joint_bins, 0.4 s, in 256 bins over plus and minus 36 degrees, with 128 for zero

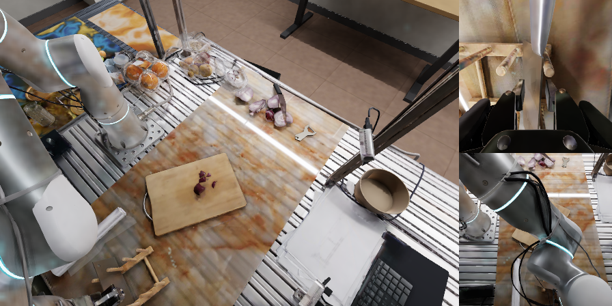R joints -28 -29 0 107 1 46 -18, 483 -369 84, 1 0 -100, -17 -99 0, 28. Camera 658 -83 790, -31 34 -89, 75 67 0

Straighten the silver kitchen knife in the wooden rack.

129 126 128 130 128 132 129 74
